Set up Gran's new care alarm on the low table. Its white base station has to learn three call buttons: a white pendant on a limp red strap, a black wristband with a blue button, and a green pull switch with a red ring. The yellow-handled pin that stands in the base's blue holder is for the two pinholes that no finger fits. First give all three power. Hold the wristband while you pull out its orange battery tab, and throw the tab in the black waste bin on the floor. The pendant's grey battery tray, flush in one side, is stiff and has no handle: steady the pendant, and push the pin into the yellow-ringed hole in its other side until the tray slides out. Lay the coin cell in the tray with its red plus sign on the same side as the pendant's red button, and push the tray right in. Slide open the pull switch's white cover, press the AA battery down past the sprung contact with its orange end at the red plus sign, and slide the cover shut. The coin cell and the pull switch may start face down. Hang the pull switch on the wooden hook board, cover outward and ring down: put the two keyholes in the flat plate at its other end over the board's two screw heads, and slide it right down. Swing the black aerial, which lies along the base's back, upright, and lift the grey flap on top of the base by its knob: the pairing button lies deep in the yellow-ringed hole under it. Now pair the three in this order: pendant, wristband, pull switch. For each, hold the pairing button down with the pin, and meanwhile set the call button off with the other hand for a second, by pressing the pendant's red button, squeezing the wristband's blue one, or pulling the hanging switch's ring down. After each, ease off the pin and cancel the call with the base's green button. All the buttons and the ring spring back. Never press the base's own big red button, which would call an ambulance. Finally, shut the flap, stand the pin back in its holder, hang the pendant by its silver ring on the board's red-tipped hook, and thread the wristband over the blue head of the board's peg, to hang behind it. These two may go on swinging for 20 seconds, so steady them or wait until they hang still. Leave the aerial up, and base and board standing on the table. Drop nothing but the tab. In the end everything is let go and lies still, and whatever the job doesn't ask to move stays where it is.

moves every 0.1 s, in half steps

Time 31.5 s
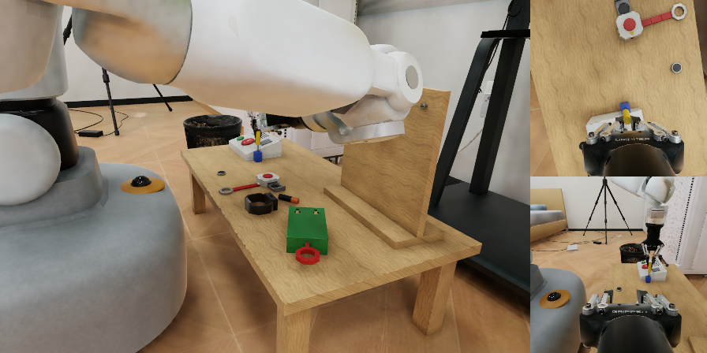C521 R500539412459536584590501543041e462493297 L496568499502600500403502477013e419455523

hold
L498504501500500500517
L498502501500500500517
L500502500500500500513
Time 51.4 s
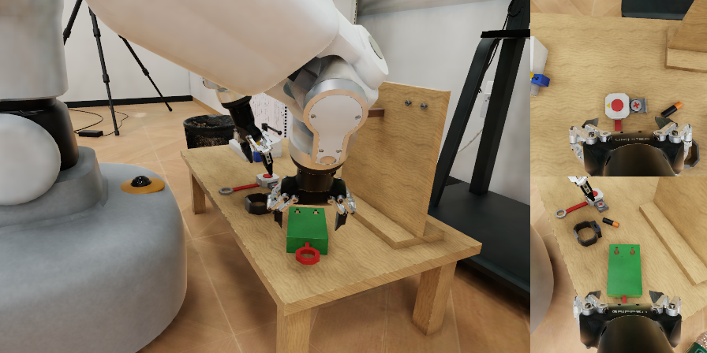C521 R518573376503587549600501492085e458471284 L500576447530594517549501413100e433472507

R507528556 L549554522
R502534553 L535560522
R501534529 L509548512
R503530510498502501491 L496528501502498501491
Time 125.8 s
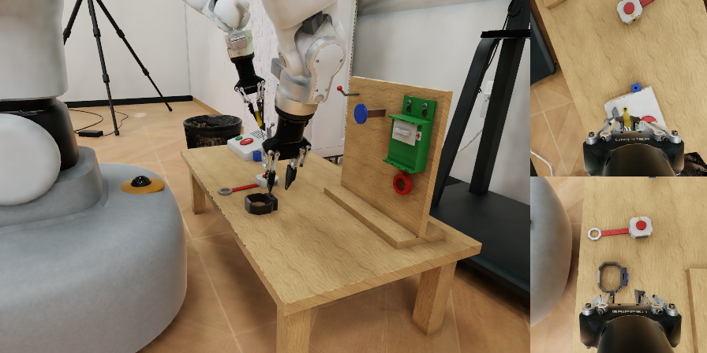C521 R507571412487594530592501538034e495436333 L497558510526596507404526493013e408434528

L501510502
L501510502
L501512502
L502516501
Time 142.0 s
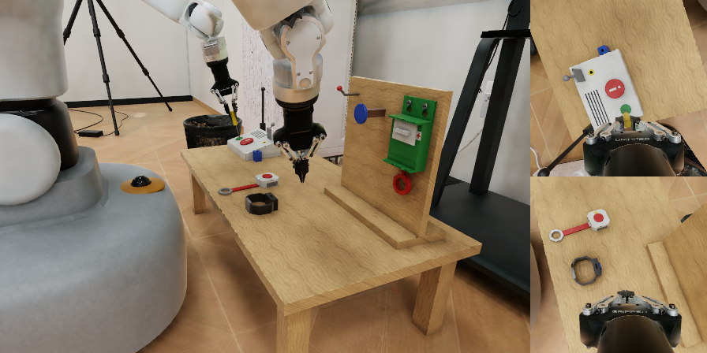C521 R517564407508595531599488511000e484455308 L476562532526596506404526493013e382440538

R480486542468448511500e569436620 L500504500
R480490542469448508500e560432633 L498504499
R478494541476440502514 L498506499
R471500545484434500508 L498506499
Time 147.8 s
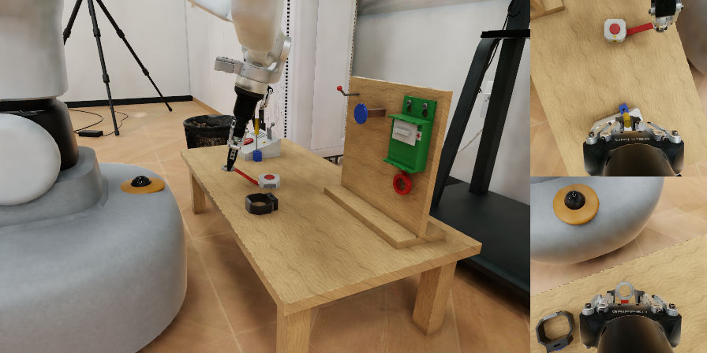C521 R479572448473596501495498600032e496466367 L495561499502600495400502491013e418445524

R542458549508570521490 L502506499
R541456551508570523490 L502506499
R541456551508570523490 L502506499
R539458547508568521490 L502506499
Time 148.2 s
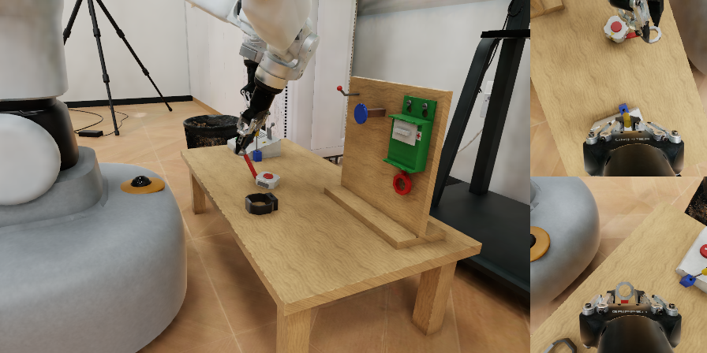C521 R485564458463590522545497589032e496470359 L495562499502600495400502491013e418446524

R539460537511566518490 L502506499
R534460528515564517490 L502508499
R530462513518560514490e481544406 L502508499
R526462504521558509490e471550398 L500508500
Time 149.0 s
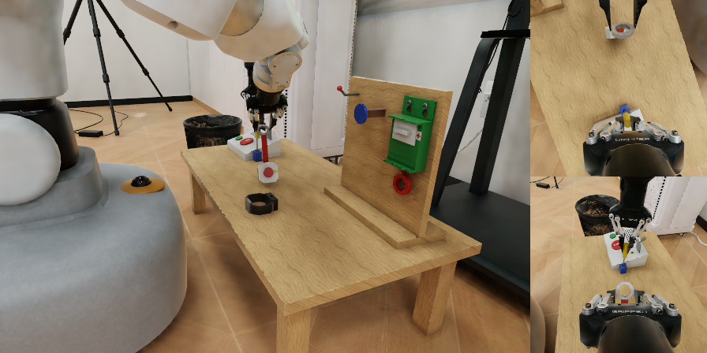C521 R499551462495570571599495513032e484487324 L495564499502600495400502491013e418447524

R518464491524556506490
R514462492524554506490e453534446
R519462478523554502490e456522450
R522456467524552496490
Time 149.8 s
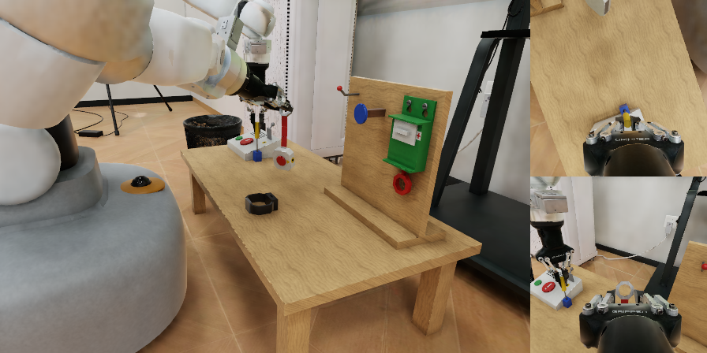C521 R512535446558543569578494438032e464500305 L495564499502600495400502491013e418447524

R525444429518548483490
R525446431518548483490
R526448433521548484490
R528448435521548484490
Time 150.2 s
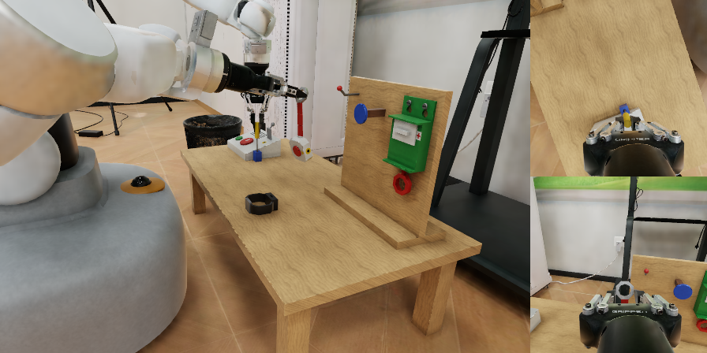C521 R518525431584526547550496413032e457506305 L495564499502600495400502491013e418447524

R533460452515538486490
R538470473513526486490e477542531
R554484494509514487490e486530526
R560500507506506490490
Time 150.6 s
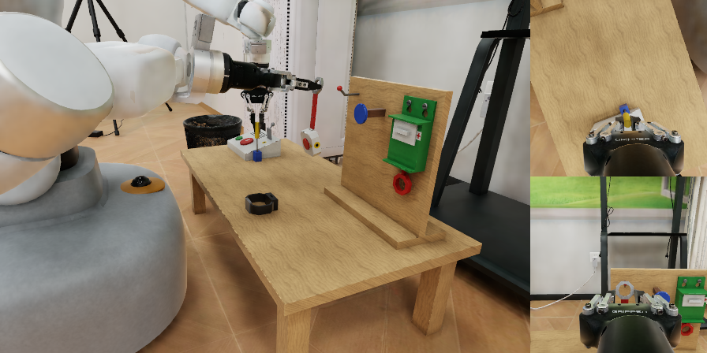C521 R525521427592516535536499407032e453513310 L495564499502600495400502491013e418447524

R541498508502504493490
R519492503
R505490503
R504490501
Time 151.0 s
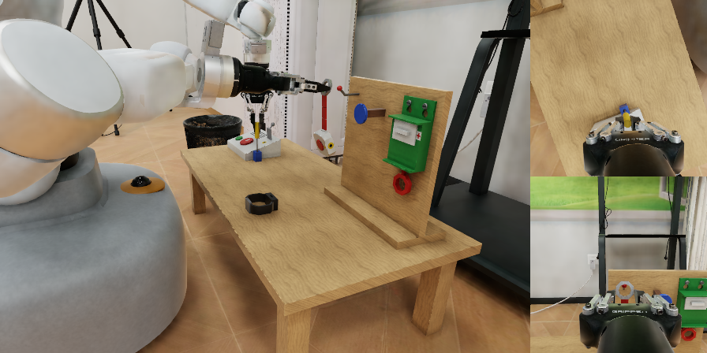C521 R529522428593514534535499406032e454514312 L495564499502600495400502491013e418447524

R504490501
R504492501
R502496499
hold
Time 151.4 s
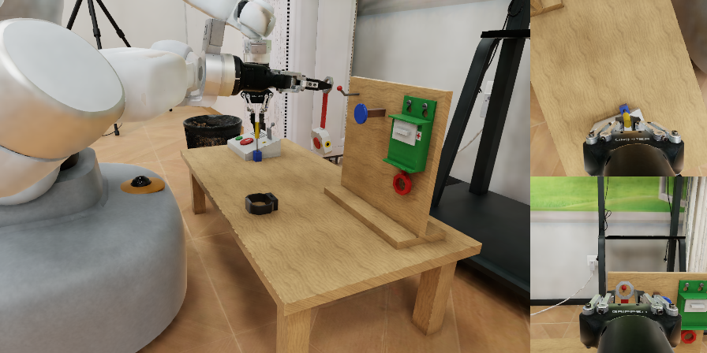C521 R530521428593513534534499406032e454514312 L495564499502600495400502491013e418447524

hold
hold
hold
R516506506 L500512500
R530512513501500498490 L500524500
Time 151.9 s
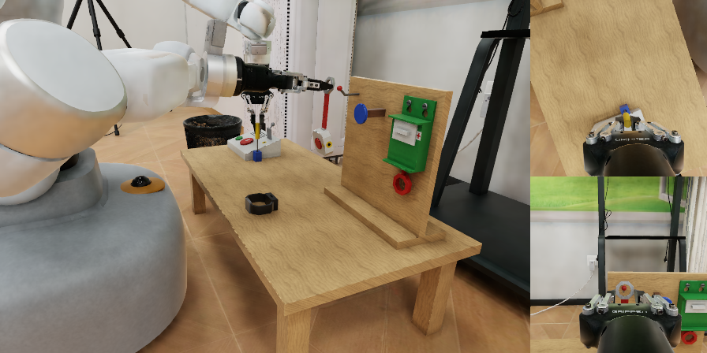C521 R532521429593512534534499406032e454514312 L495565499503600495400502491013e419447523

R537514513502502493490 L498526501
R532514510502502491490 L498518501
R528518511504500491490 L500508500502500499505
R528518511503498489490
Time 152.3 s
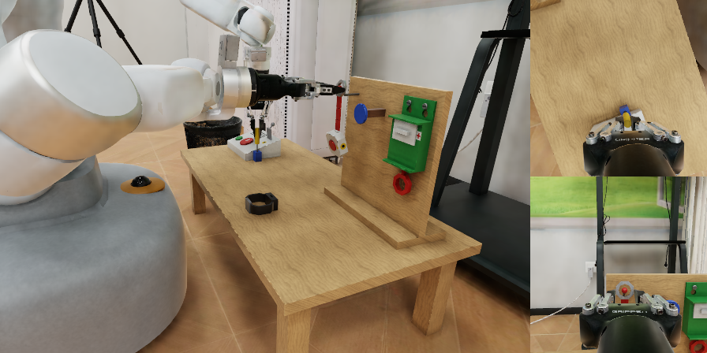C521 R538523431594505534534500406032e455515316 L495569499503600496400502491013e419449523

R527520509501500489490 L500500500500500500517
R527518509503500489490 L500500500500500500517
R523516510505500488490 L499500498500500500513
R522520506503500487490
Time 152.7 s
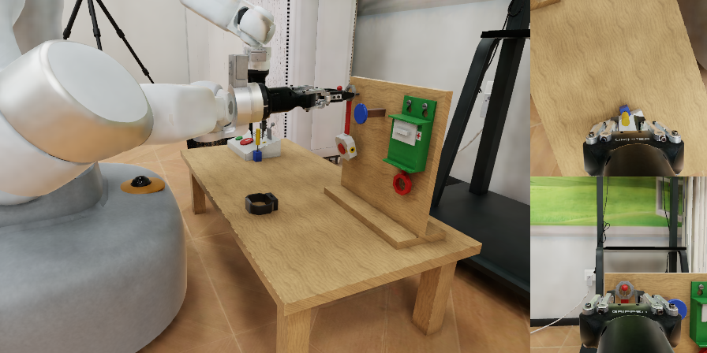C521 R543526433594495533533500406032e456517319 L495569499503600496400502491028e419449523

R512520507502500491490
R505520503e490512509
R501510502
R500506500
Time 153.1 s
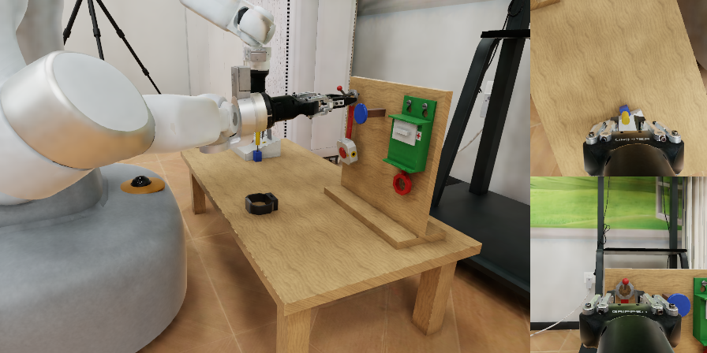C521 R544528433594492533533499406032e455519321 L495569499503600496400502491028e419449523

hold
hold
hold
R499502502500498500515
R500502500500498500515
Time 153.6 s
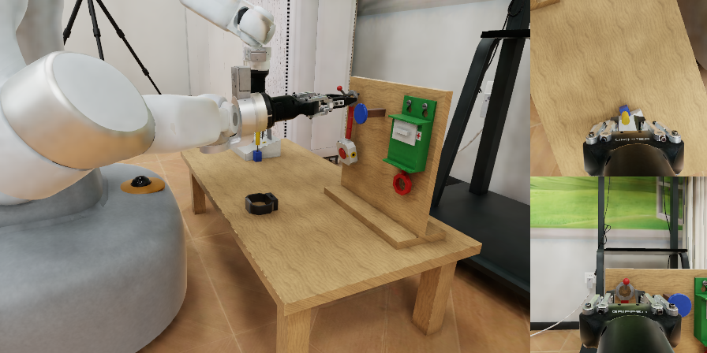C521 R544528434594492534534499406038e455519321 L495569499503600496400502491028e419449523

R499502498500500500512
hold
hold
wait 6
R461502486497500505500 L500462500
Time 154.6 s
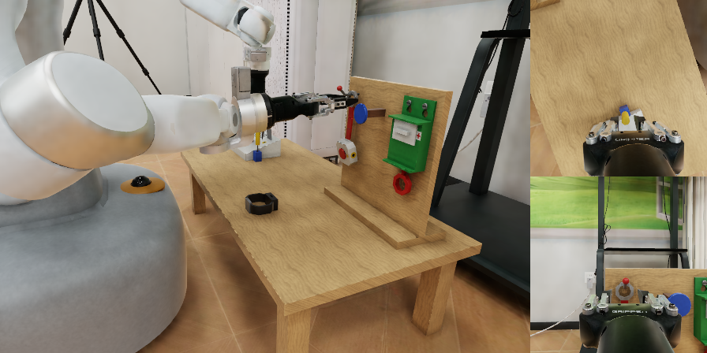C521 R544528433594493533533499406045e454518320 L495568499502600496400502491028e419448523

R420504472496500509500 L500424500
R405518478494498522500 L511424510499478496500
R417532483488496534500 L514448515498456492500
R430536485487496543509 L510478520496436493494
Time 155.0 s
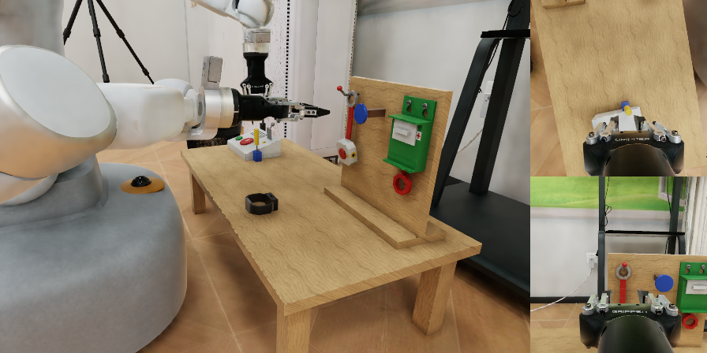C521 R529533428594509534534498406045e450517313 L496557500505600496403503475028e416444525

R440542485486498547509e473504482 L514490521494426491494
R443540488486498547511e472512495 L513498519494424491492
R445544488486500547506 L510500520494424491494
R446542490486500547508 L511494543502416493492e541360446
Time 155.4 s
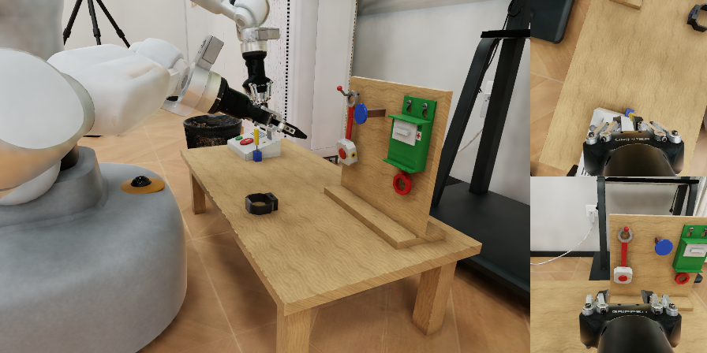C521 R516546424582550530535498406058e445519311 L499557500513599493429504429019e415438525

R447540489486498547506 L510492560504402493494e535380445
R449538489485498545509 L505494567502394493493e522414459
R451540488485500545506 L505494567502390493495e505448480
R452540492485500545509 L505494565500388494492e496474493
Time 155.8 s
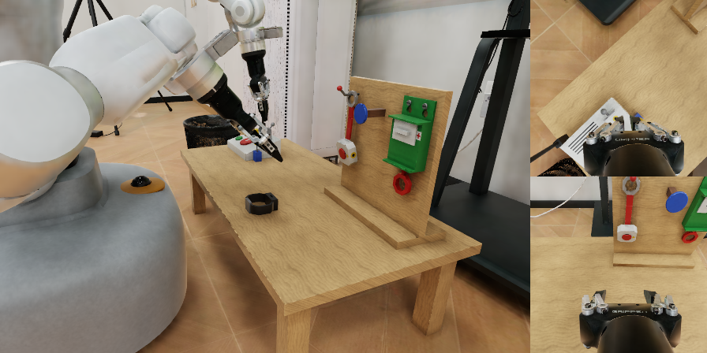C521 R504556420558579522537499407068e447520316 L502556507520598501478505403011e418426520

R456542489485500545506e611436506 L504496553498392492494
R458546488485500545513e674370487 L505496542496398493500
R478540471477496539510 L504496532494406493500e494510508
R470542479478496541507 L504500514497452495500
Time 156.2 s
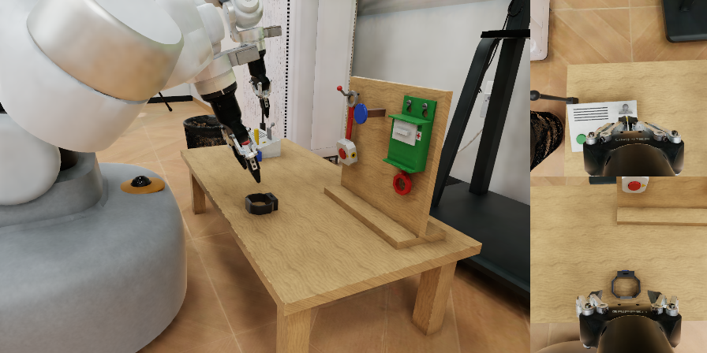C521 R492567418526596512538502407080e468505317 L503556514521597512541502409004e417426521

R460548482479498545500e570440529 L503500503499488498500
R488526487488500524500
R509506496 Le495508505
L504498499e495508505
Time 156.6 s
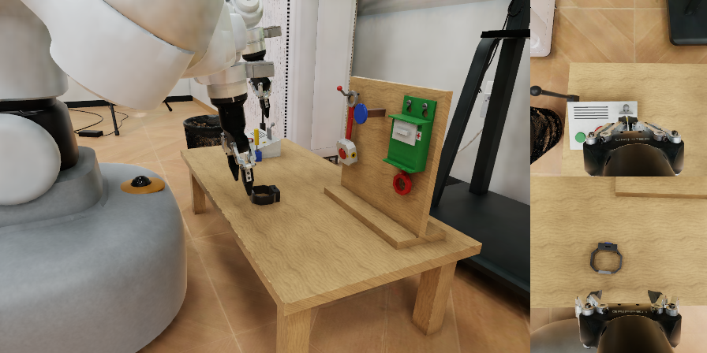C521 R489571416511599505537501407081e476499320 L503556514521597512544502410004e416427521

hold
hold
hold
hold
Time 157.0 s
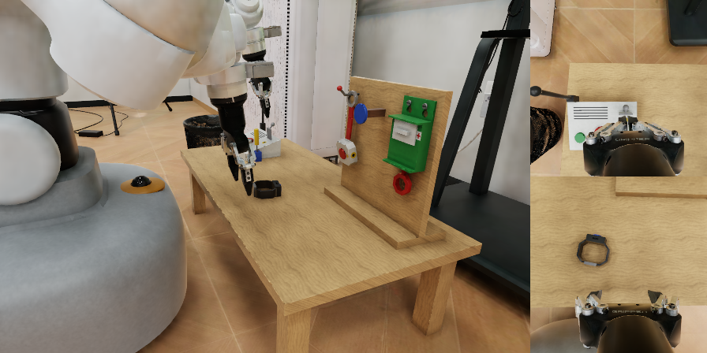C521 R489571416511599505537501407081e476499321 L503556514521597512544502410004e416428522

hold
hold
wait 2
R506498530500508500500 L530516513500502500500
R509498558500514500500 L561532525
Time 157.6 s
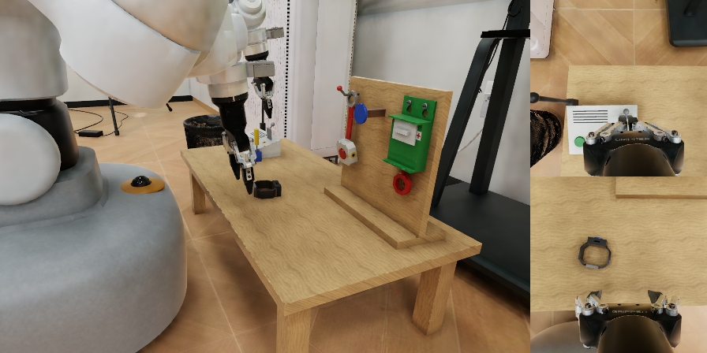C521 R489571418511599505535501406081e476499322 L505556515521597512543502410004e417429521

R511498572500518500500e543482577 L547540521501502496500
R514500569500518500500e541476576 L517542510502500493500e501546510
R518500568499518498500 L482526494507500488500e467528532
R516500568498518499500 L470510479507500481500
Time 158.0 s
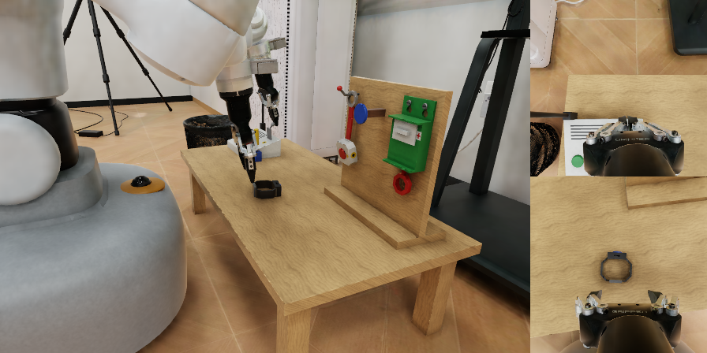C521 R492571434512599504522502402081e484496338 L510564519528594517543503410004e418437523

R507502542498510501500e524476550 L465500468506502478500
R506500513 L468498473508502477500
R507500496 L465504476511502478500
Re519466503 L467508476510502477500
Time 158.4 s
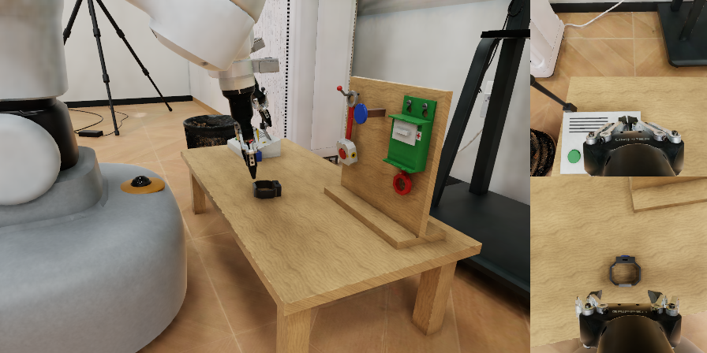C521 R492571438511599504519501402081e487493343 L505563516545586524543502410004e409437528

Re524454504 L469512477508502477500e466526521
R507498496 L465520478509502479500e472534518
L467522478509500479500
Re520458505 L471524477509500479500
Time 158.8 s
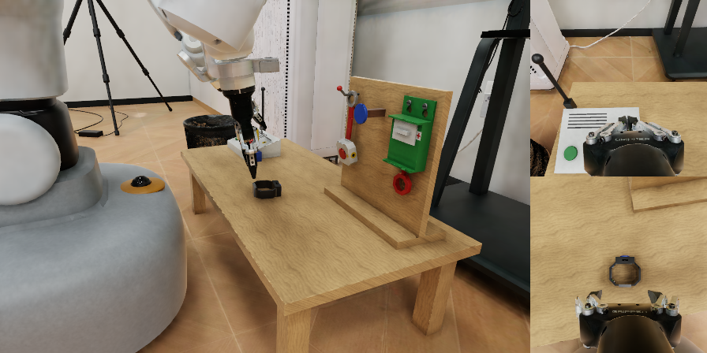C521 R492571438511599503519501402081e489488344 L502564513560574531544502410004e405443531

Re525448508 L471528483507502481500
R507498496 L471530485508502483500
L477530490508500483500
L480534487508500483500
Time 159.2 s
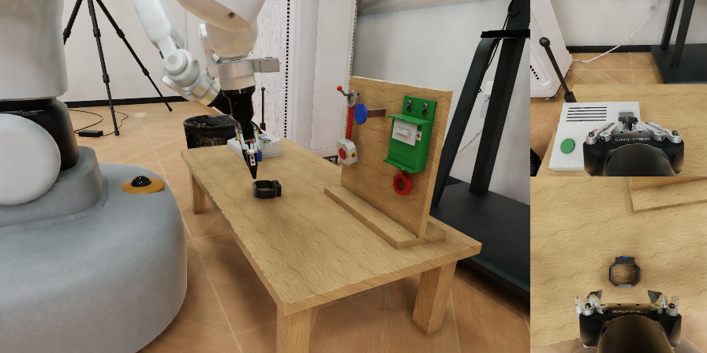C521 R493571437512599503519501402081e491484345 L499568512569563534544501410004e406449531

Re517462508 L483532490505500488500e494558502
Re517458508 L483532492504500493500e483558505
R506498498 L492518500
L497510497
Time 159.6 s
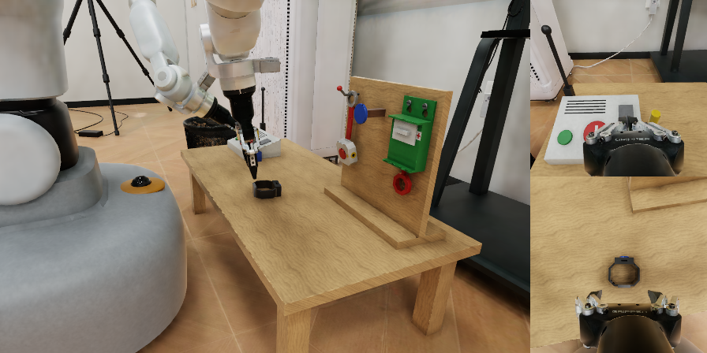C521 R493571437512599503519501402081e493479345 L497572511574557537544501410004e405458531

L497506497
L495506497
L495506497
L495504497
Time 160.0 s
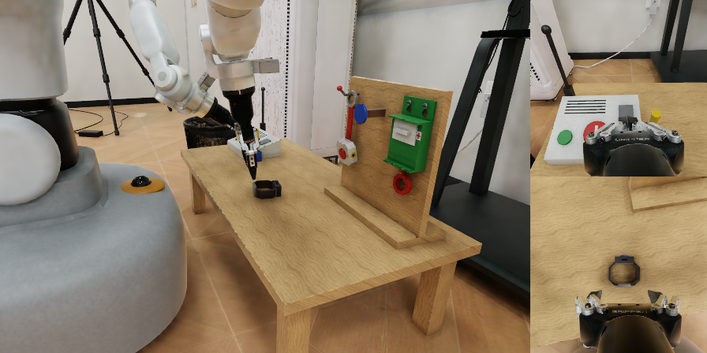C521 R493571437512599503519501402081e493479346 L497572511574557537544501410004e405458531

L497504497
L498504499
L498504499
L498504499
L498504499
L498504499
L497504497
R526520504 L502466499
R552540509 L509428504
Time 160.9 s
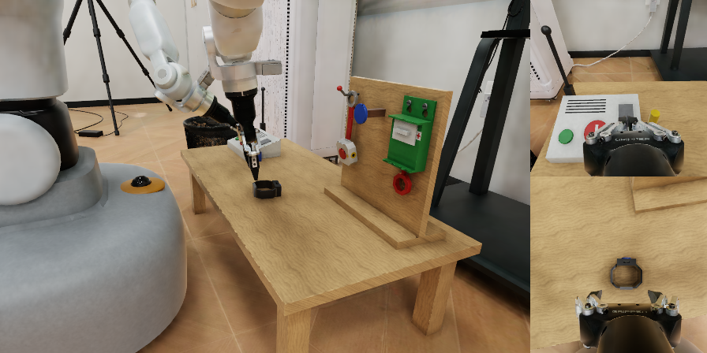C521 R494572438511599504519502402081e494479346 L496572511573558537544502410004e405457531

R546550502 L509396502499500498505e439458527
R524546498 L506384500500500494505e429462527
R505538497498500501493 L496398493498500494527
R503530497500500500493 L494410487500502494525
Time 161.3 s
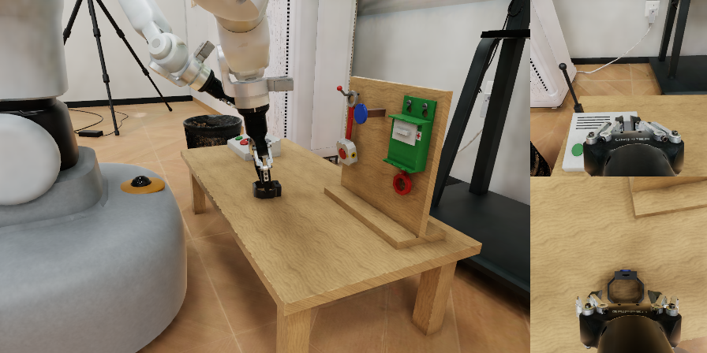C521 R500581439512599503519501402078e493481348 L494553510573558536544502410020e392448536

R501516498500498500475 L491416490501500496540
R501508496498498501478 L489420490501500498528
R501502498500500500485 L498446494499500496518e463490508
R502502499500500500490 L506470498499500496505e478504504
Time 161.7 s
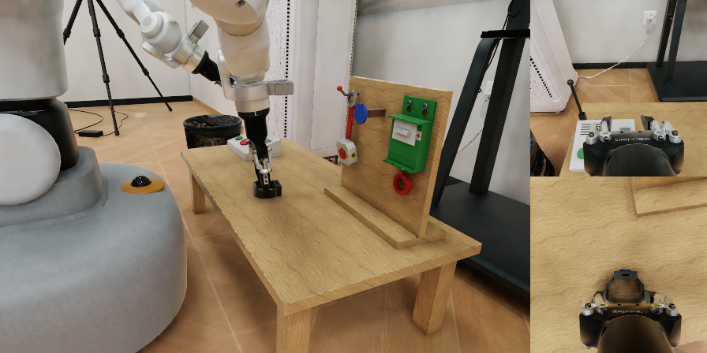C521 R500582439512599504519501402065e492482348 L492542509573558536544502410053e386444537

R499502498500500500490 L505488503
R499502498500500500490 L506490500
L504490501
L506490500
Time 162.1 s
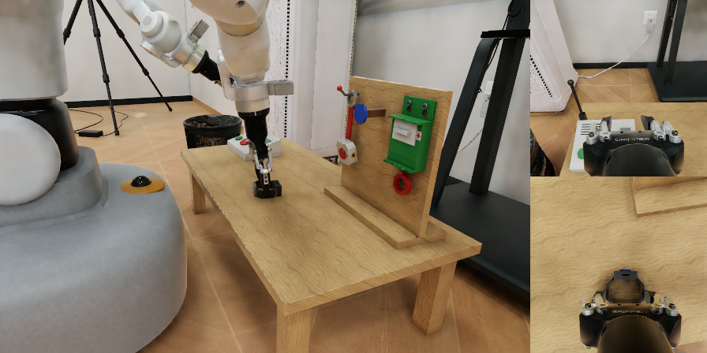C521 R500582439512599504519501402065e492482348 L492542509573558536544501410054e385444538

L504490501
L504494501
L502496501
L502496501
hold
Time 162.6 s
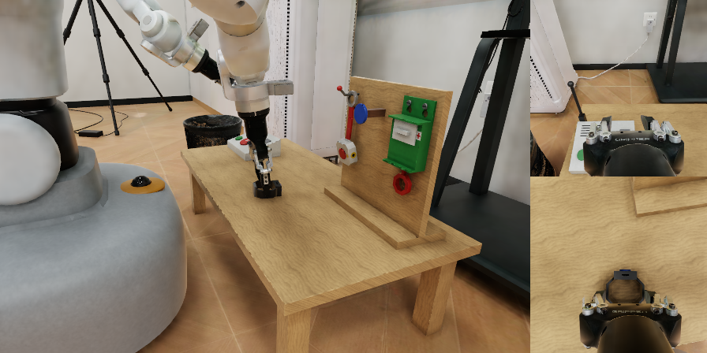C521 R500582439512599504519501402065e493482348 L492541509573558536544501410054e385444538

hold
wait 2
R501464498
R501428498
R515408494506498484490
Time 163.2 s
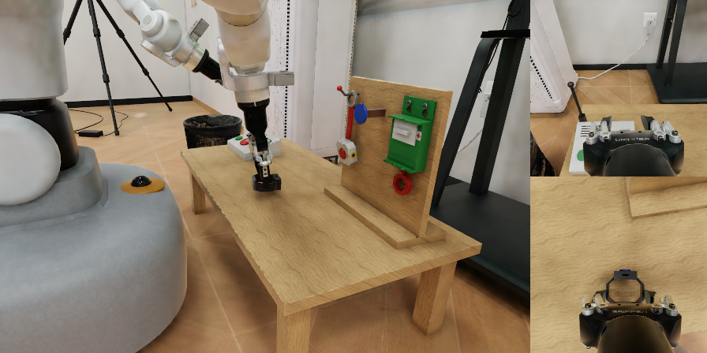C521 R501575437513599503519501402065e493479345 L492541509573558536544501410054e385444538

R526412487509496471490
R524428467510494460490
R531434461514492453490
R525440452514492451490e496460437
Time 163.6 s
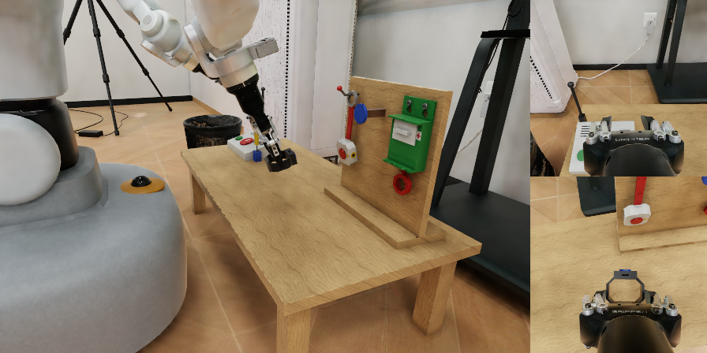C521 R509561430543590512522503402065e493473334 L492541509573558536544501410054e385444538

R525440452512492451490e496460445
R525440454512492451490
R528442449512494451490
R525446448512494453490
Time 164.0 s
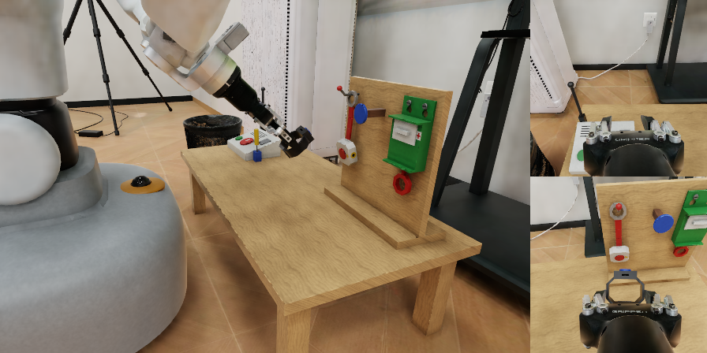C521 R516548422572566523528503404065e491468323 L492541509573558536544501410054e385444538

R525448448510494454490
R527450445510496454490
R529450447512496453490
R532456448510496454490e459534438
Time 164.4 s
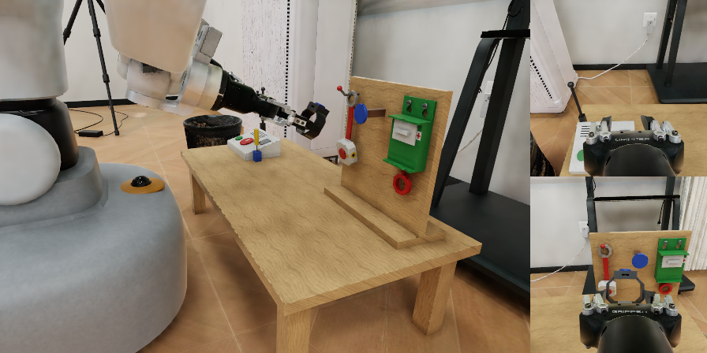C521 R522536413589533532534502406065e487469314 L492541509573557536544501410054e385444538

R537460451510498454490e451546441
R546476463512502458490
R553486480512502460490
R561494503510500460490e482564511
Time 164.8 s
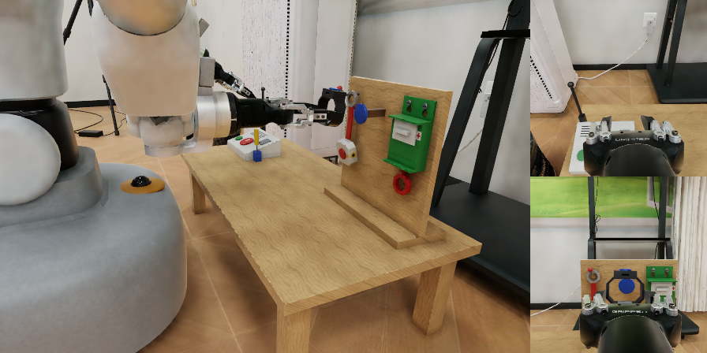C521 R530530408594504535535500406065e481476309 L492541509573557536544501410054e385444538

R563502512511502462490e478578518
R542508503507504480490
R518508497503504495490
R504498499
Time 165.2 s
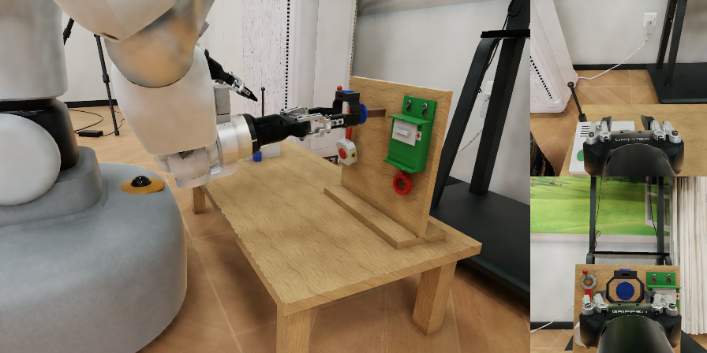C521 R537531409593488535535498406065e478486311 L492541509573557536544501410054e385444538

R502496501
R504496501
R504494501
R502496501
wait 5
R509506502500498500490
R515512502
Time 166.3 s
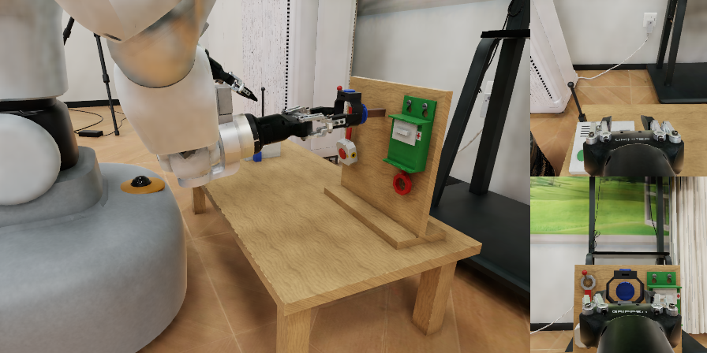C521 R539531409593487534535500406066e478486311 L492541509573557536544501410054e385444538

R519508503e482516486
R516504506e475522482
R525504502
R530504504
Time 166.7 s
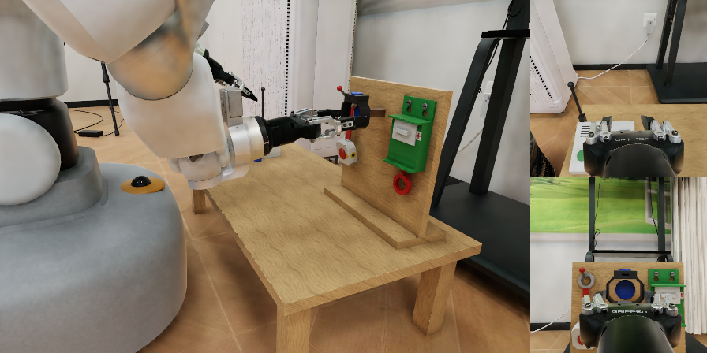C521 R542532411593488535535500406066e476489310 L492541509573557536544501410054e385444538

R536498511e484518496
R535498516e480524493
R528508505
R519514503
